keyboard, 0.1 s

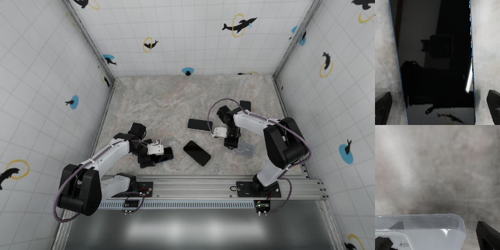R 209 829 358, 14 99 -6, 26 2 97, 68. L -216 830 283, 30 95 3, 18 -2 -98, 92. Camera 852, -3 87 49, 100 4 0

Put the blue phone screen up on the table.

R> f1 j2 z2 L> r2
